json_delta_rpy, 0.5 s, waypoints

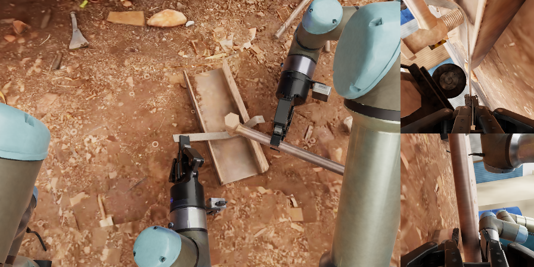R 338 -177 72, -94 31 -14, -7 21 97, 34. L 333 40 78, 99 11 -13, -16 49 -86, 4. Camera 14 -23 867, 40 3 -92, 3 -100 -2

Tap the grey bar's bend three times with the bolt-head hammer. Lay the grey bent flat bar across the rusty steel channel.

{"right": {"position": {"x": 0.6, "y": -0.2, "z": 5.1}, "rotation": {"roll": -0.1, "pitch": 0.0, "yaw": -0.1}, "grip": 0.00}, "left": {"position": {"x": 0.0, "y": 0.1, "z": 0.1}, "grip": 0.00}}
